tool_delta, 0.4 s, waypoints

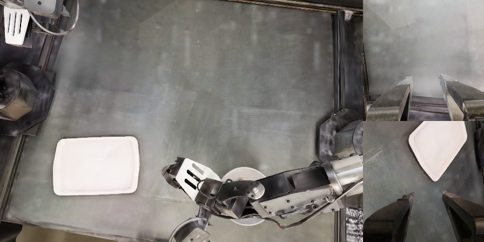R -22 565 19, -65 74 18, -61 -65 45, 33. L -257 490 342, 38 90 20, -16 28 -95, 33. Camera 698, 0 97 24, 100 0 0

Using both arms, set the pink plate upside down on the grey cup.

R492518552493501468501 L500500500500500500499
